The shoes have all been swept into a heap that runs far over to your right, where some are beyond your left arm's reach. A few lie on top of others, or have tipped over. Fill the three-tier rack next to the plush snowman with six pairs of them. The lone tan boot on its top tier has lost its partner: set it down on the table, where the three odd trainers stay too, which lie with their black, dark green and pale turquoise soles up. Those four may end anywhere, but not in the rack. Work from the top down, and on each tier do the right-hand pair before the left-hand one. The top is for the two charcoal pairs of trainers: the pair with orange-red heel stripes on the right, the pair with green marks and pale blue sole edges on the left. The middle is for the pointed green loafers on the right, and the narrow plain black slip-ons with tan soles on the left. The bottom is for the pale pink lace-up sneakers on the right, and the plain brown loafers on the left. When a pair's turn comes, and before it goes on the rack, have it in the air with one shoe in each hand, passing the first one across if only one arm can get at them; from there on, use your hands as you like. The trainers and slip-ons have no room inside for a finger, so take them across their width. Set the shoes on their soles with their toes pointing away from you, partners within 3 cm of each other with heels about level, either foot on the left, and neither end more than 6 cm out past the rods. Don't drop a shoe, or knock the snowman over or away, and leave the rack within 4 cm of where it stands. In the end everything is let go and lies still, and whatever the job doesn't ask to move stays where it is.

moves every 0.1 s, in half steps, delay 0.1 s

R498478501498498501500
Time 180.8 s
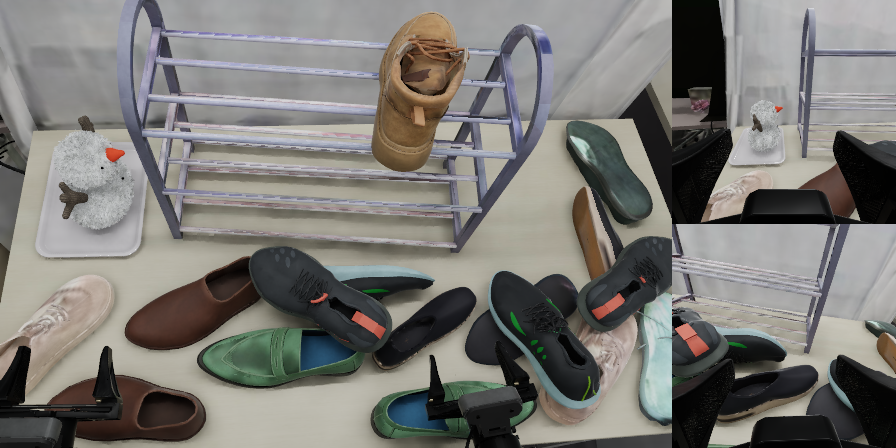C563 R568714306487522597598488516100 L424695297498504600600502502100

R496458504496498500500
R494430510492498502500
R492414515491496500500
R492420515491496500500
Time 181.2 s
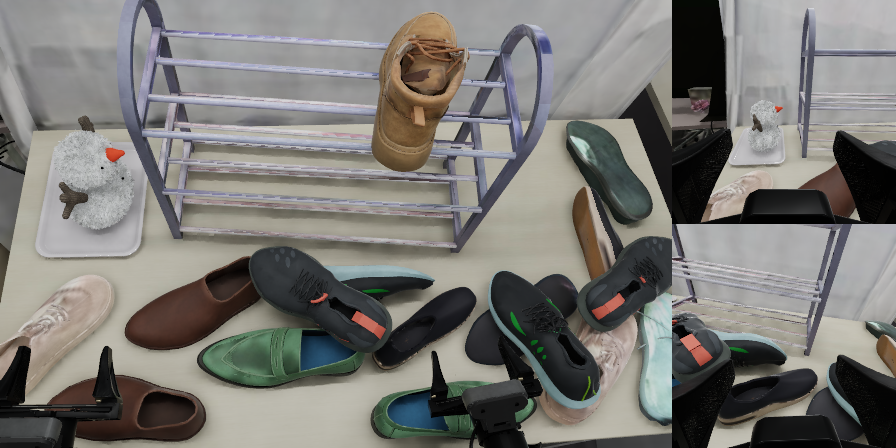C563 R567706307486526596598489517100 L424695297498504600600502502100

R493424522492498502500
R496424527491500500500
R494418532491500500500
R496440522
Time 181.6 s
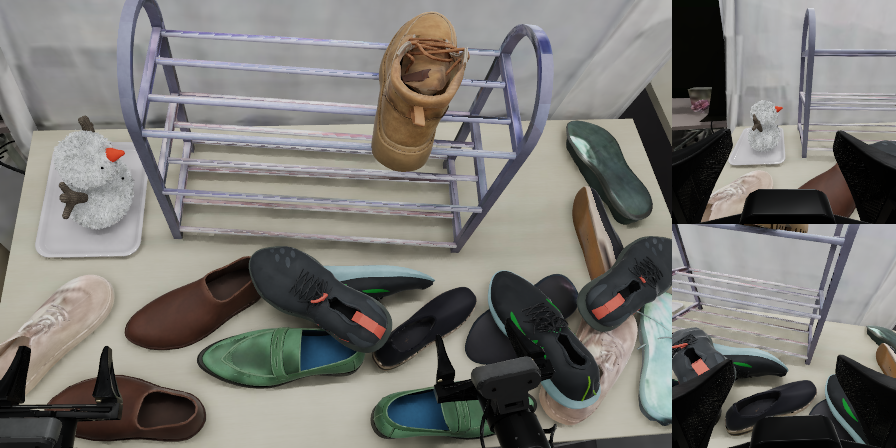C563 R566693311485530594598490519100 L424695297498504600600502502100

R494444528
R492440533494502501500
R490426543494504501500
R493442530
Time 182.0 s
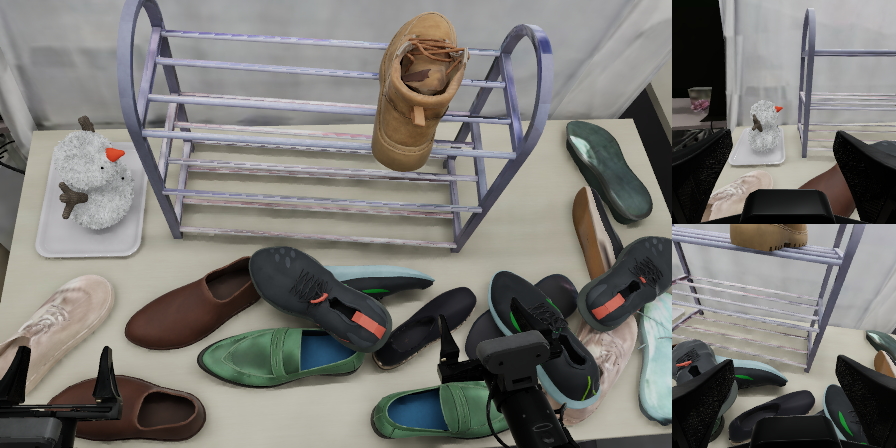C563 R565683316485533593598492519100 L424695297498504600600502502100

R490446534
R489442541497506499500
R487430549497508499500
R492446538498508501500
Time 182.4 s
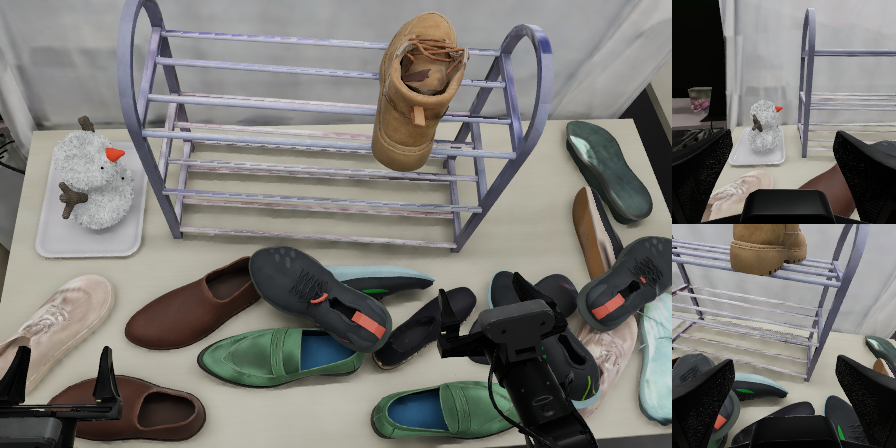C563 R562673322486535593598492517100 L424695297498504600600502502100

R490448539499508503500
R486442543499508503500
R481432552502508504500
R486448539501506502500
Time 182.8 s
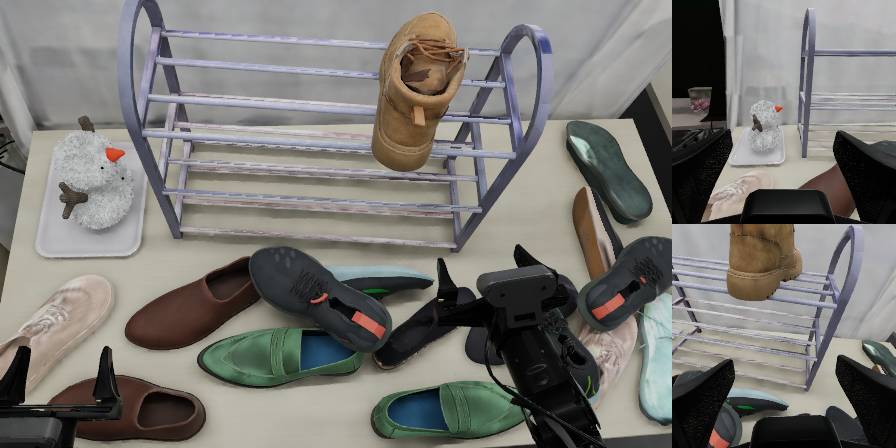C563 R560664329489535593599494514100 L424695297498504600600502502100

R483452542501508502500
R476452550501510502500
R472444559502510504500
R480458544501508502500
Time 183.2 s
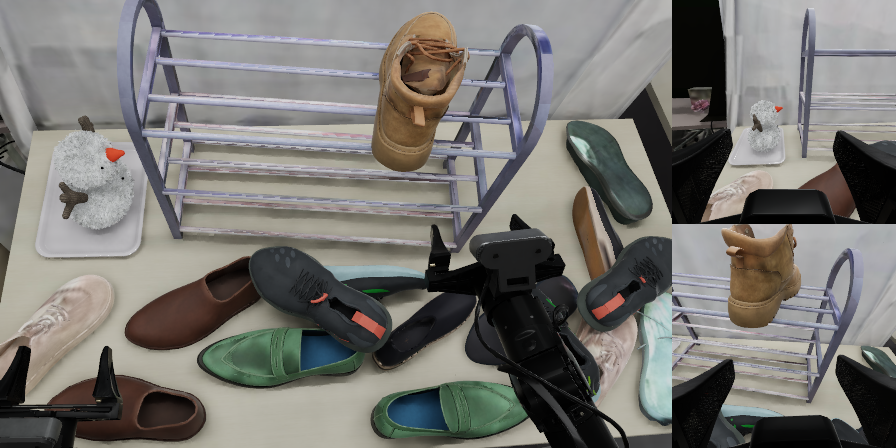C563 R556656336492535594599495510100 L424695297498504600600502502100

R478460545503510501500
R471460553502512504500
R465450560504514504500
R475464544504510503500
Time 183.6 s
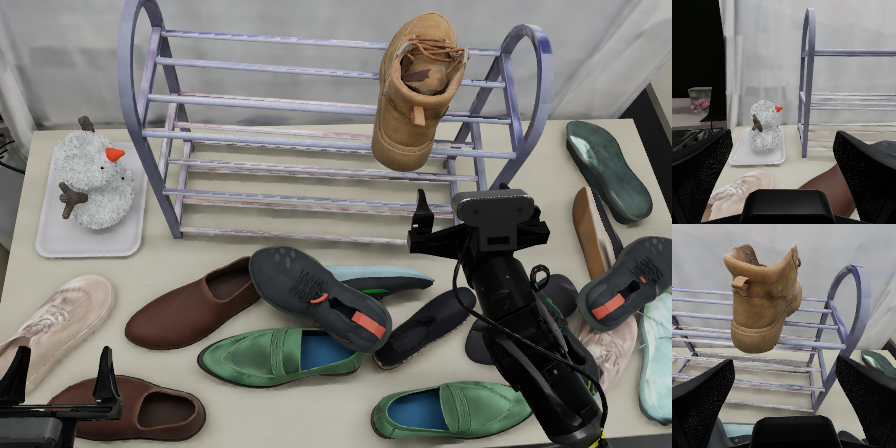C563 R551650345497534594600497505100 L424695297498504600600502502100

R472468543504512503500
R472470546504512504500
R470468547506514504500
R475472539506512504500
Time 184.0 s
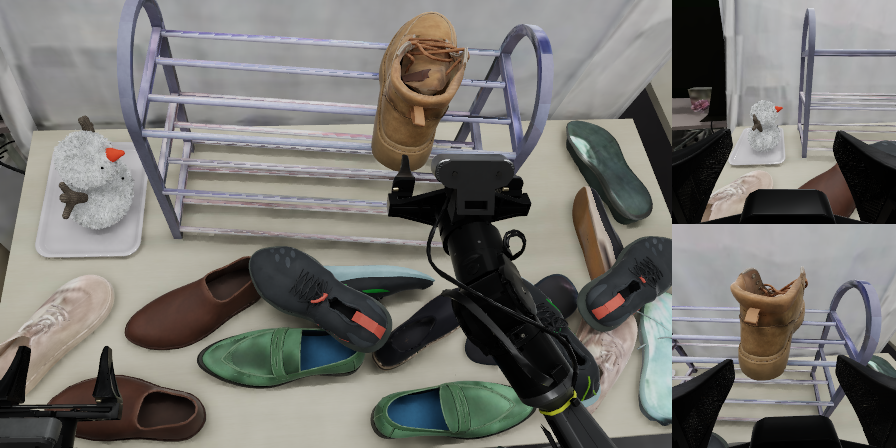C563 R545646353501533595600499499100 L424695297498504600600502502100

R486480525504508503500
R488484522504508503500
R488486522503508501500
R488488522503508501500
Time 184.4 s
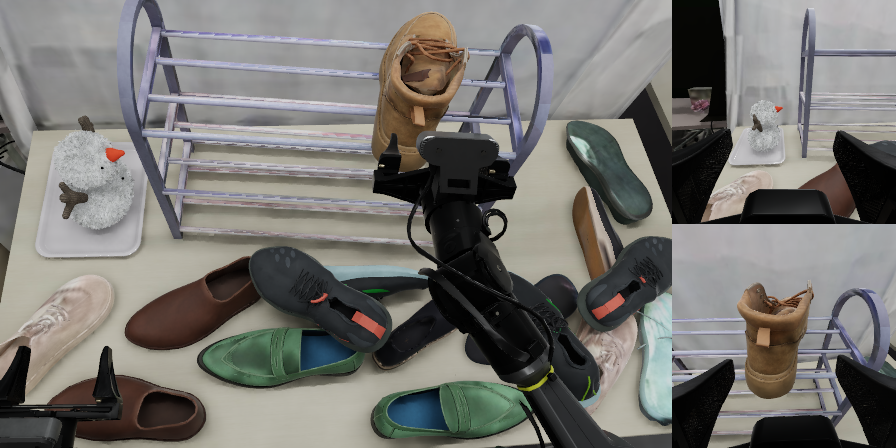C563 R542643357504531595600500495100 L424695297498504600600502502100

R489488519503508501500
R492488515505508502500
R492488515505508502500
R492488515504506500500
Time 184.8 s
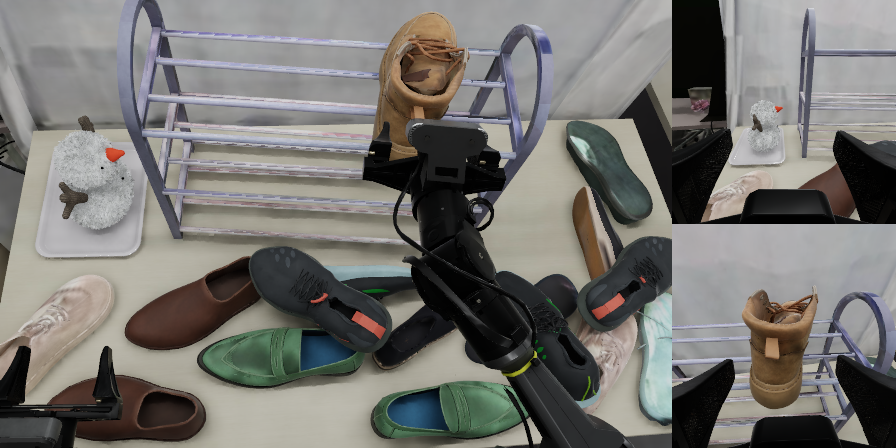C563 R541643359507530595600501492100 L424695297498504600600502502100

R494488514503506501500
R496492511
R500494504
R502494504
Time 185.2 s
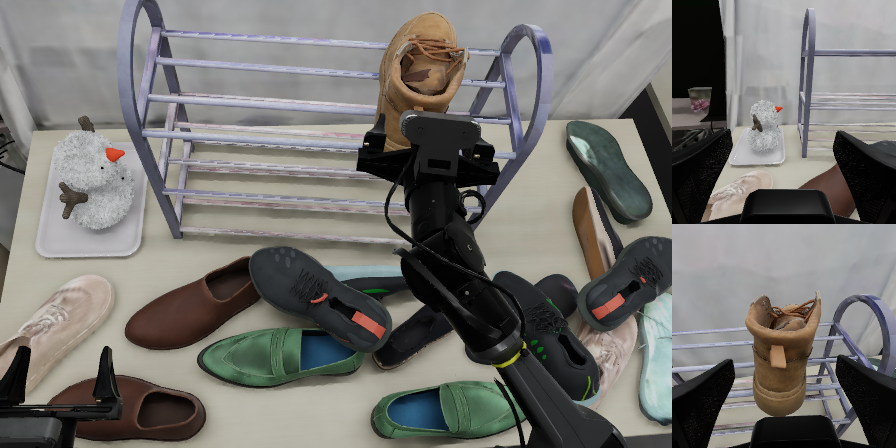C563 R539642361509530595600501491100 L424695297498504600600502502100

R501494502
R502494504
R501496502
hold
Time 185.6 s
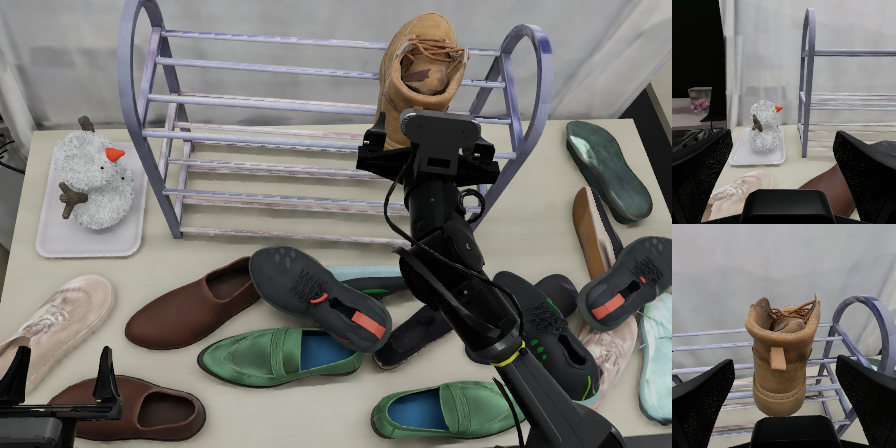C563 R540641361509529595599501490100 L424695297498504600600502502100

hold
hold
hold
R500502513
R503502528
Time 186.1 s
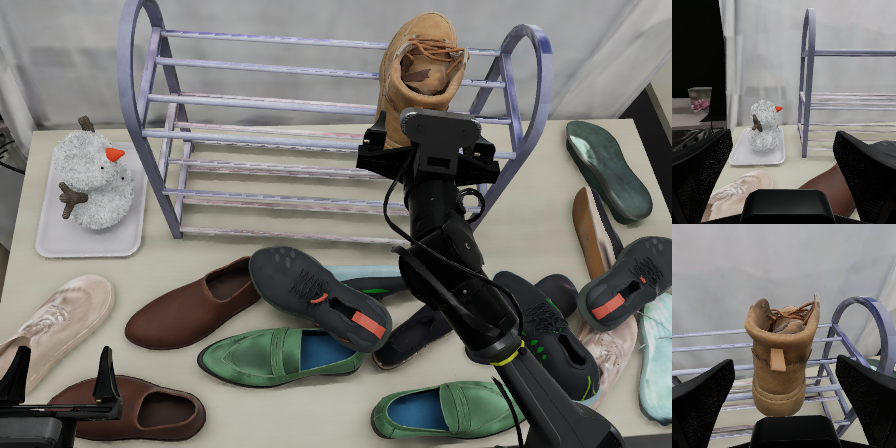C563 R539641361510529595599501490100 L424695297498504600600502502100

R502502539
R502502548
R501500551
R501498551
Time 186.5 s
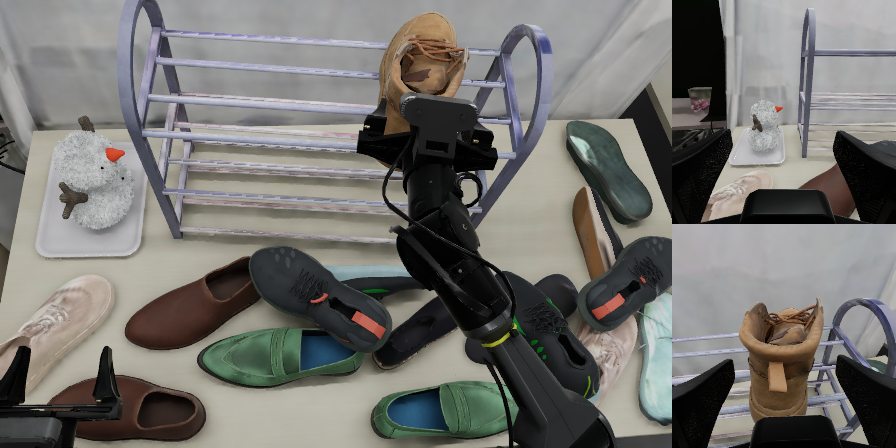C563 R540642369511529595599501488100 L424695297498504600600502502100

R500496549
R501496547
R501496542
R502496539
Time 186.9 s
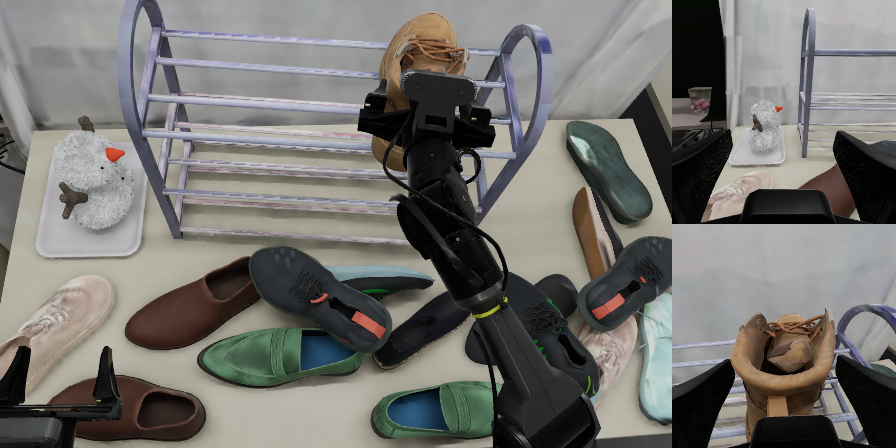C563 R541642376511530595599501488100 L424695297498504600600502502100

R499496525
R498496514
R498496505503496501460
R499494503503496501460
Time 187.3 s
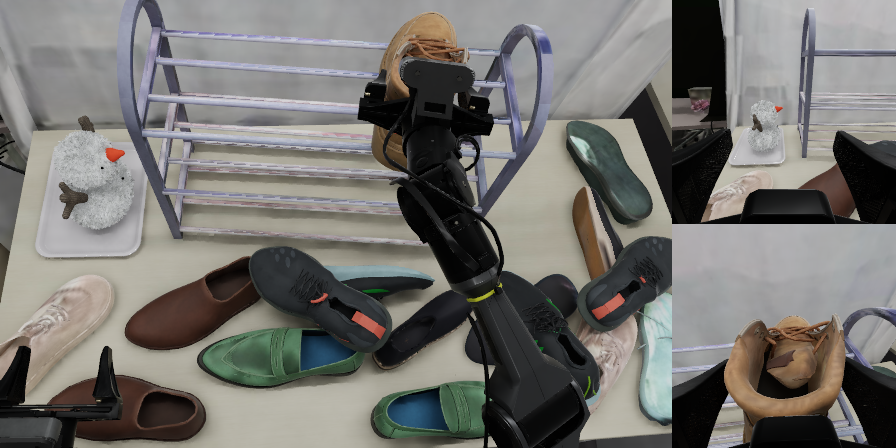C563 R541643379511530595599501488093 L424695297498504600600502502100

R499494503503496501460
R499494503503496501460
R499494503503496501460
R498476501507498501490
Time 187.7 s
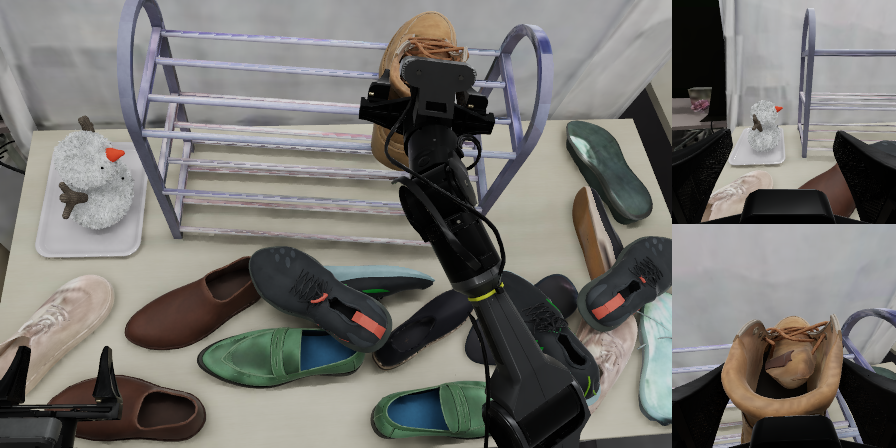C563 R541643379510530595599501489093 L424695297498504600600502502100

R497458499512498501490
R498434496516498501490
R498410492520498499490
R502388481526500498490
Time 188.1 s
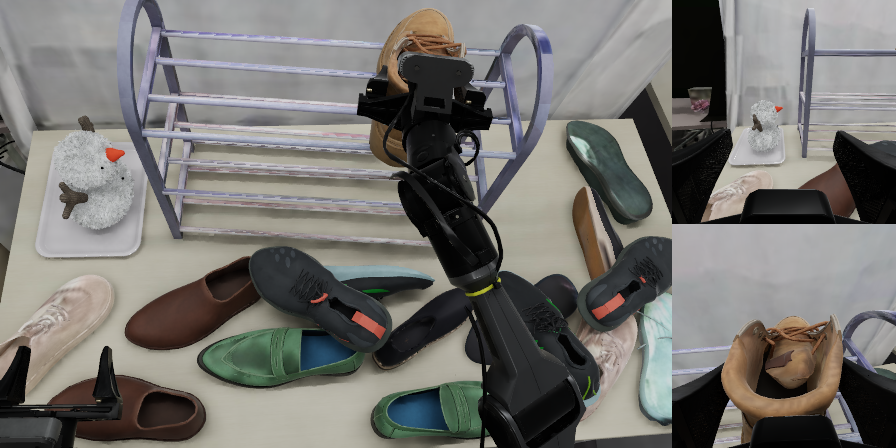C563 R540641381510530595599501489093 L424695297498504600600502502100

R505378470529500499490
R507392470527498500490
R510400470527498500490
R511408472524500499490
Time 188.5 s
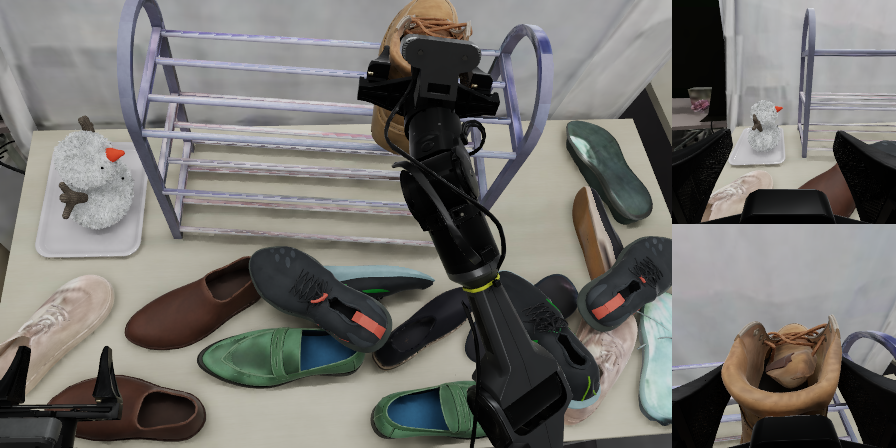C563 R540631380509523597599501490093 L424695297498504600600502502100

R509412473524500499490
R509416473521500498490
R510426475520500499490
R511432477520500499490
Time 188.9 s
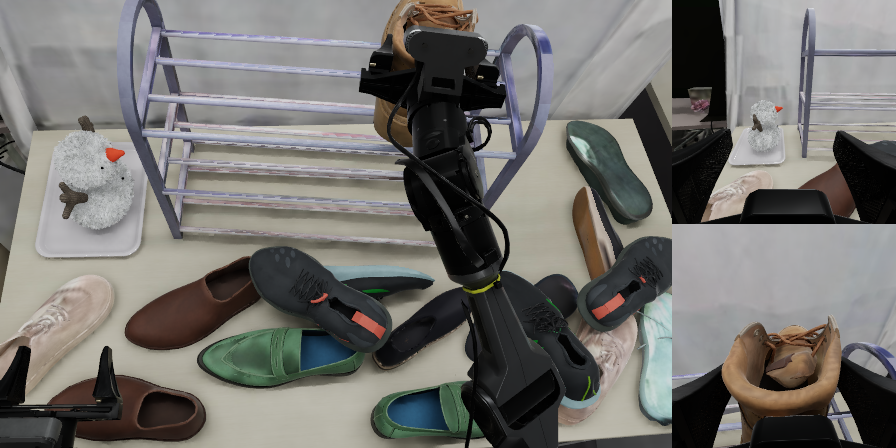C563 R539625379509519598600501490093 L424695297498504600600502502100

R511434477518500500490
R509434478520500499490
R510432475520500499490
R509430473521500501490
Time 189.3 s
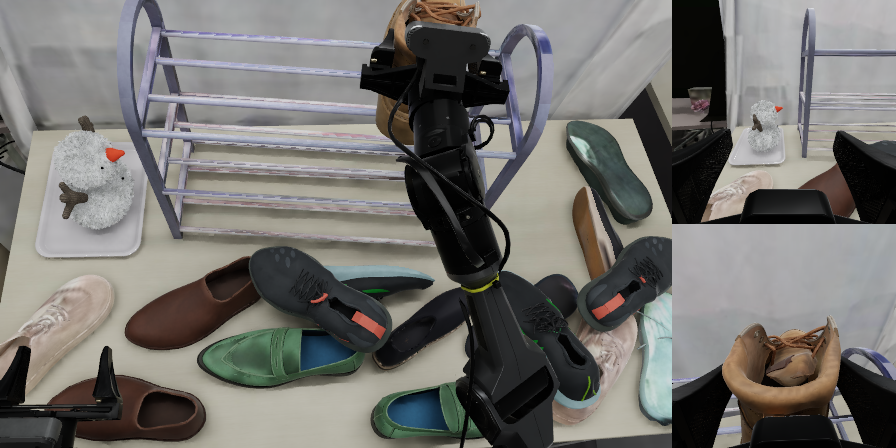C563 R539623379510518598600501490093 L424695297498504600600502502100

R511434474519500502490
R512440476518500500490
R512446478516500501490
R511448481516500501490
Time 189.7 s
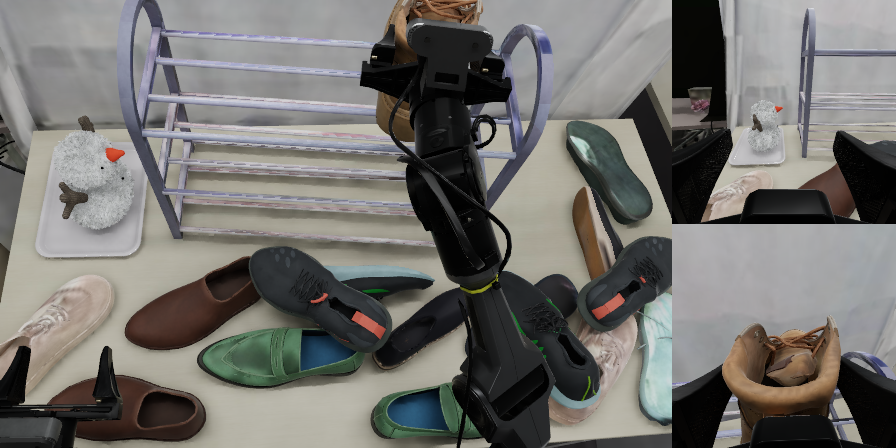C563 R539621378510516598600501490093 L424695297498504600600502502100

R511448481516500501490
R512448478516500501490
R511456481513500500490
R509466487512500501490
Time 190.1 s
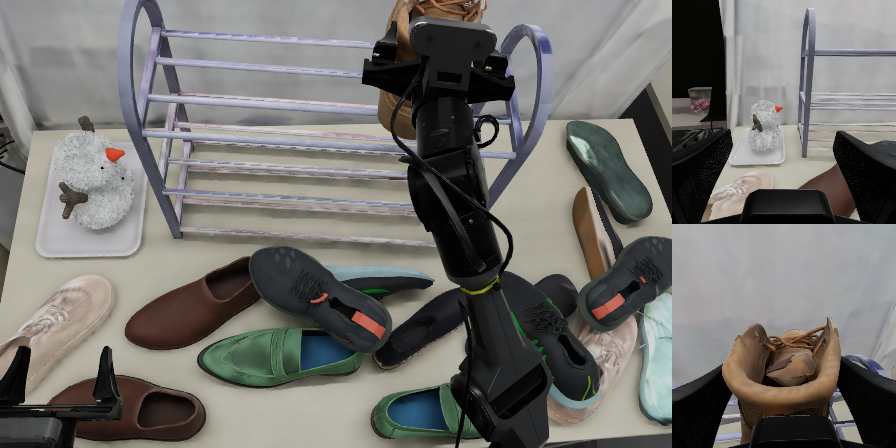C563 R540618377510513599599501490093 L424695297498504600600502502100

R504474491509498500490
R502484495505498502490
R499496498
R498504501
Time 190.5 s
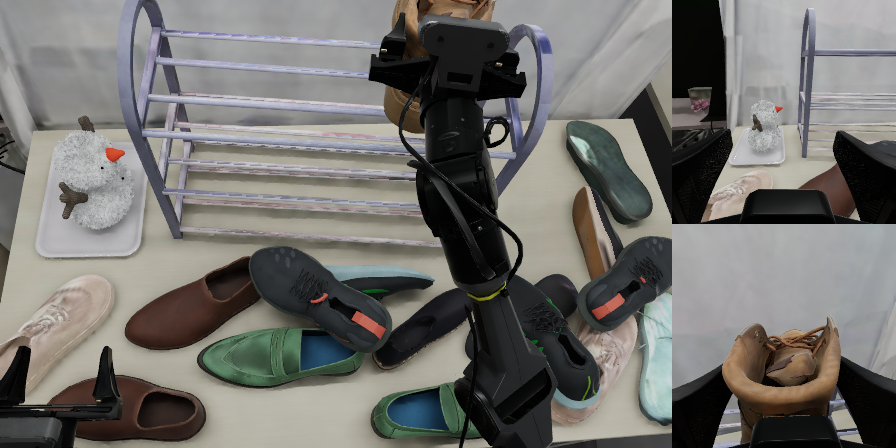C563 R541614376510509599600502490093 L424695297498504600600502502100

R498504501
R498504501
R498504501
R498504501
R498504501
R498504501
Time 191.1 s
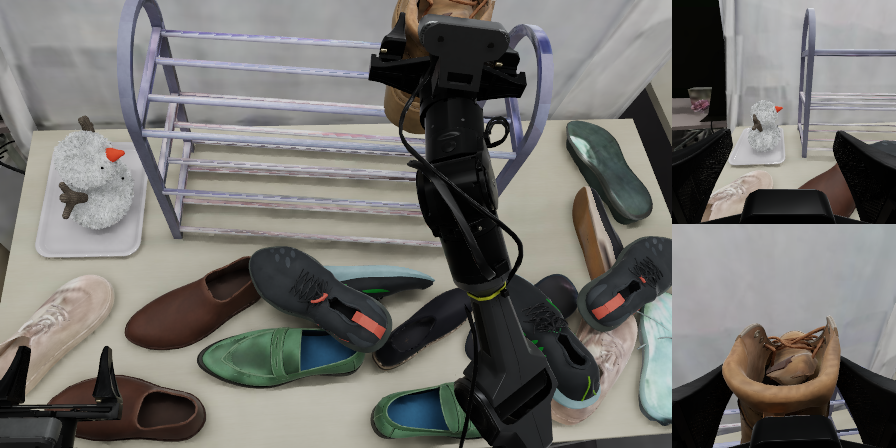C563 R541614376510509599600502490093 L424695297498504600600502502100

R498504501
R498504501
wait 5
R515488508506504499490
R532472515513506500490
R550454519524508499490
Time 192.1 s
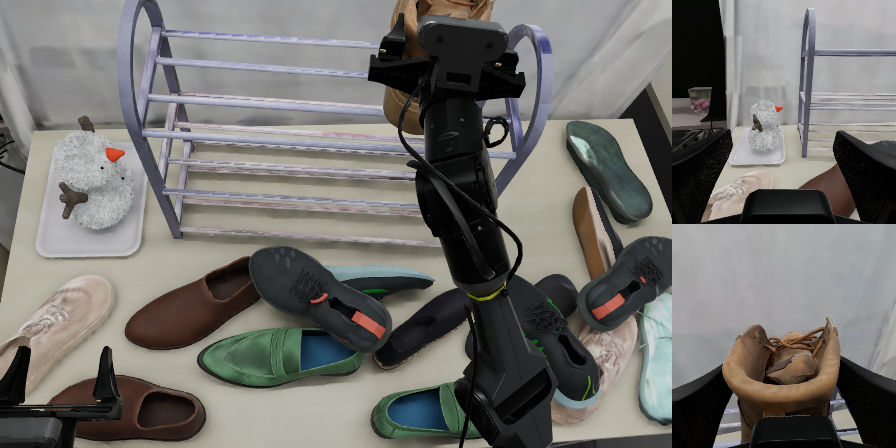C563 R541614376510508599600502490093 L424695297498504600600502502100

R568442524530512498490
R565442521530512498490
R571442516529512494490
R578442512529514492490
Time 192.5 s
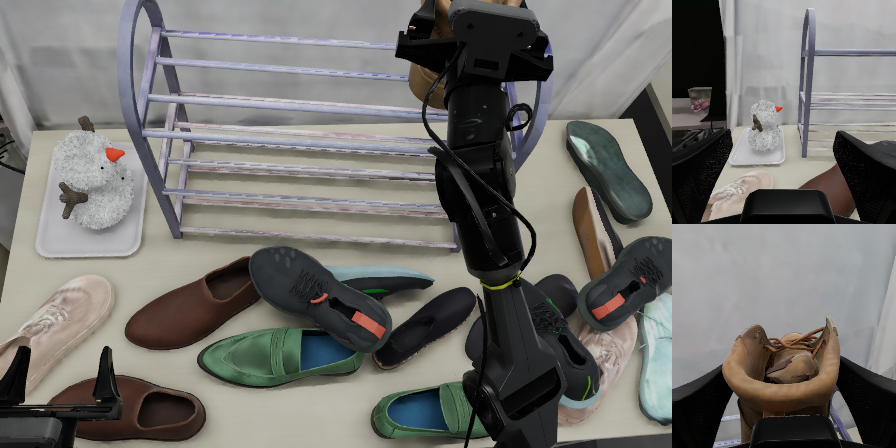C563 R551606381515494599599503485093 L424695297498504600600502502100

R583444514529514490490
R562458507521512494490
R564464506520512490490
R572466506519514488490
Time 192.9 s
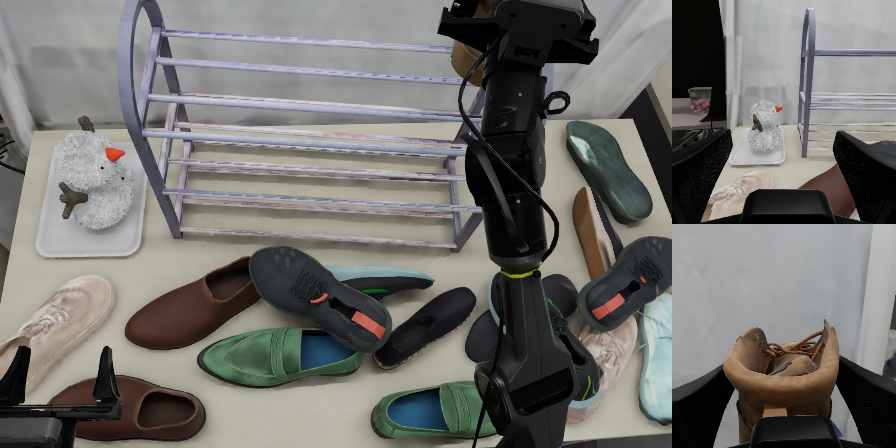C563 R563600384522482596598501478093 L424695297498504600600502502100

R583466509521514485490
R567472504516512487490
R569478503513514487490
R573480503512514485490
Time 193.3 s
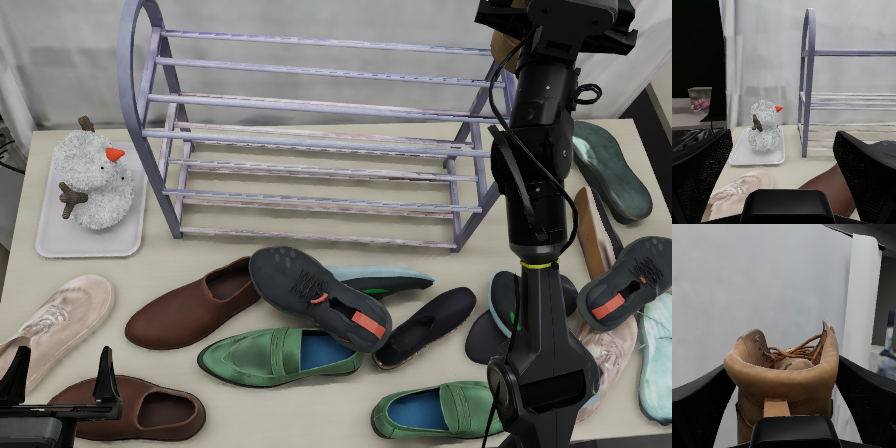C563 R575598387527474593596496471093 L424695297498504600600502502100

R584482507513514482490
R568486501509512487490
R568494501506512486490
R572502506503512485490
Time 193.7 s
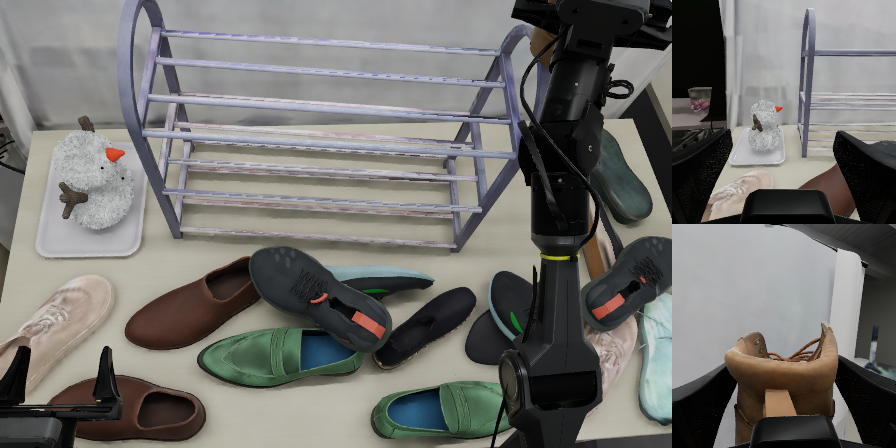C563 R586597389530467590593490465093 L424695297498504600600502502100

R580508511503512483490
R564504506503512487490
R561518510498510487490
R561532518495508489490
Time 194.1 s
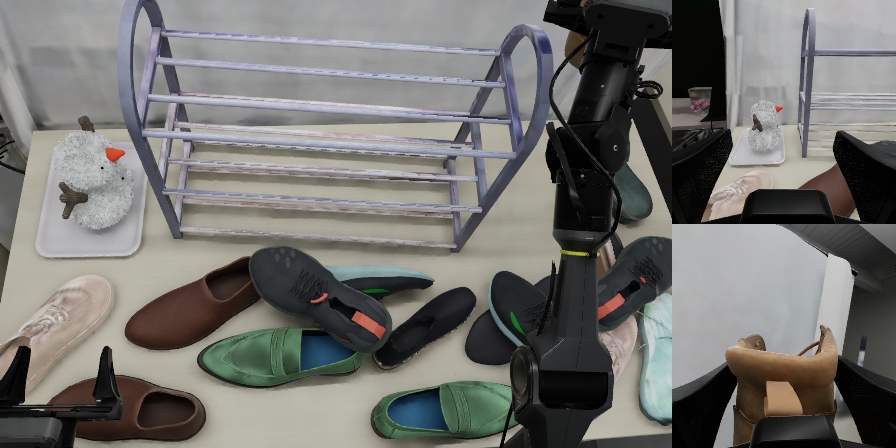C563 R597599391532464588590483460092 L424695297498504600600502502100

R569544526492506488490
R556530517494506492490
R555540519492506493490
R554548522490504494490
